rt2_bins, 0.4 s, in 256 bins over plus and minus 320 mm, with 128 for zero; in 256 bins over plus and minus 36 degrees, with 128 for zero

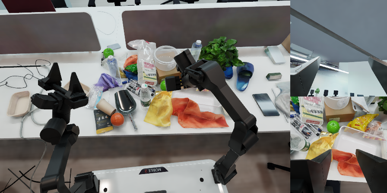R 364 -158 286, 53 -3 -84, 3 -100 5, 43. L 284 276 507, 50 -31 81, -63 -77 9, 85. Camera -80 45 876, 55 -3 -83, -8 -100 -2

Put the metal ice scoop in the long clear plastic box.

0 125 188 87 131 141 162 128 128 128 128 128 128 128 2
